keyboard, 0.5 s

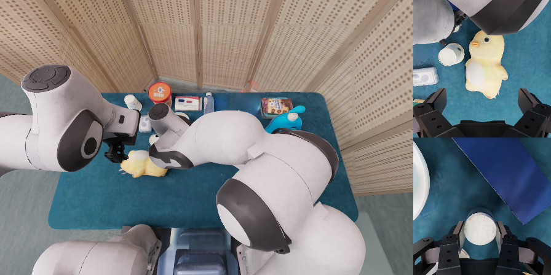R -148 824 290, 1 100 0, 43 0 -90, 37. L -254 553 199, -1 100 2, -5 2 -100, 85. Camera 871, 1 93 37, 100 -1 0

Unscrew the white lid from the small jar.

R> d4 r47 w6 j1 x36 L> d2 f2 l1
